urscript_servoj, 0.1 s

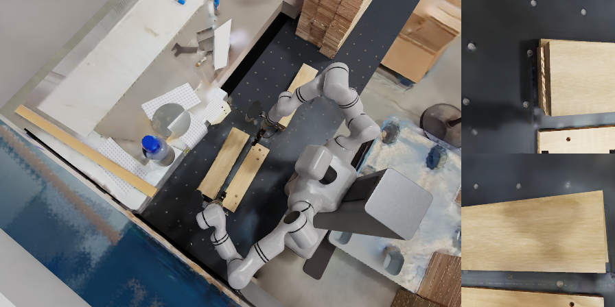R joints -52 -62 -33 -103 -3 -22 195, 317 -49 111, 11 26 -96, 13 -96 -25, 62. L joints -25 -59 89 99 88 100 -214, 287 297 113, 6 -23 -97, 7 -97 23, 62. Camera 210 329 1306, 14 -20 -97, -82 -57 0
servoj([-0.9140, -1.0833, -0.5780, -1.8005, -0.0583, -0.3889, 3.3996]) # right
rq_move(0) # right
servoj([-0.4360, -1.0374, 1.5572, 1.7230, 1.5340, 1.7477, -3.7270]) # left
rq_move(0) # left

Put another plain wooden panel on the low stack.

servoj([-0.9284, -1.0848, -0.5805, -1.7708, -0.0713, -0.3451, 3.3827]) # right
servoj([-0.5565, -1.0569, 1.6085, 1.5778, 1.5595, 1.7620, -3.6941]) # left
